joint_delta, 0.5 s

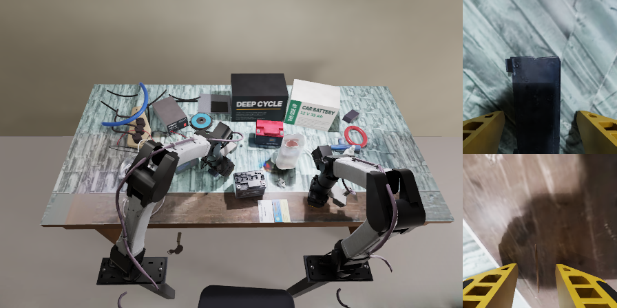R joints 7 94 47 -44 0 117, 247 -299 15, -1 0 -100, -94 35 1, 34. L joints -35 127 90 -38 2 3, 390 57 13, 22 -17 -96, -62 -78 0, 67. Camera -162 43 931, 55 -3 -83, -2 -100 3

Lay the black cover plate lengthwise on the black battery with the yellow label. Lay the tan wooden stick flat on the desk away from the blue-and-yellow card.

R509509495510501494499 L503505496509497499499
